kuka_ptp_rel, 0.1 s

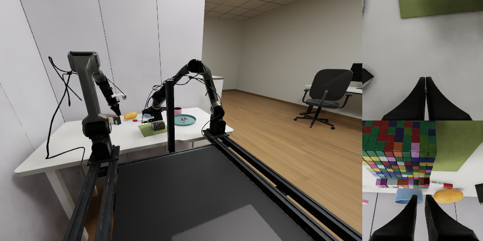R joints 69 113 -62 -70 43 -64, 279 21 104, 69 7 -72, -11 99 0, 10. L joints 0 102 -66 -16 61 93, 315 238 135, -1 -26 -97, -100 -5 3, 0. Camera -613 165 442, 85 -34 -39, -37 -93 0

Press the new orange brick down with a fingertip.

R: PTP_REL {A1 -1.80, A2 -1.28, A3 0.08, A4 3.91, A5 0.03, A6 -2.01}
R: GRIP(10.5)
